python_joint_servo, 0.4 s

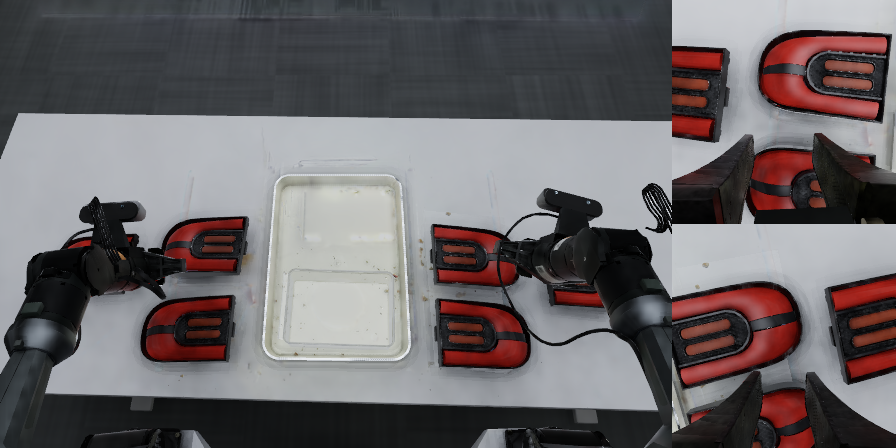R joints -5 73 -46 3 48 10, 269 -302 146, 30 -2 -95, -26 -96 -7, 32. L joints 7 69 -43 -4 45 0, 268 306 150, 37 2 -93, 6 -100 0, 43. Camera 1 -2 856, 43 1 -90, 0 -100 -2
right.servo_j([-0.082, 1.277, -0.803, 0.046, 0.835, 0.179])
right.gripper.move(0.032)
left.servo_j([0.126, 1.206, -0.752, -0.073, 0.792, -0.006])
left.gripper.move(0.043)

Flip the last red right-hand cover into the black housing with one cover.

right.servo_j([-0.138, 1.218, -0.752, 0.070, 0.769, -0.095])
left.gripper.move(0.044)
